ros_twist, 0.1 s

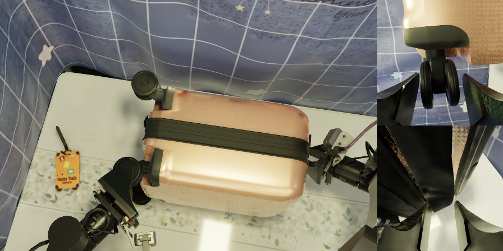R 362 -225 133, 39 86 -32, 91 -42 -3, 33. L 222 162 264, 83 -54 -13, -11 8 -99, 62. Camera 55 7 1062, 34 6 -94, 17 -98 0

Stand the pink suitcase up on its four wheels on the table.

right_twist: {linear: {x: 0.005, y: 0.002, z: -0.001}, angular: {x: 0.00, y: 0.00, z: 0.00}}
right_gripper: {position: 0.000}
left_twist: {linear: {x: 0.003, y: 0.000, z: 0.007}, angular: {x: 0.01, y: 0.00, z: -0.03}}
left_gripper: {position: 0.021}
